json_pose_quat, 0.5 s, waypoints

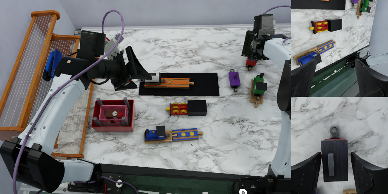R 550 -308 45, 62 -17 -76, -24 -97 2, 55. L 286 127 243, 42 -63 -65, 2 -71 70, 70. Camera -128 5 865, 49 14 -86, 8 -99 -12
{"right": {"position": [0.550, -0.308, 0.045], "rotation": [0.051, 0.933, -0.108, 0.340], "gripper": 0.055}, "left": {"position": [0.286, 0.127, 0.243], "rotation": [0.370, 0.904, 0.092, 0.195], "gripper": 0.070}}

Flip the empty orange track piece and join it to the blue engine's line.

{"right": {"position": [0.540, -0.303, 0.087], "rotation": [0.044, 0.930, -0.106, 0.350], "gripper": 0.056}, "left": {"position": [0.322, 0.104, 0.227], "rotation": [0.337, 0.912, -0.094, 0.215]}}
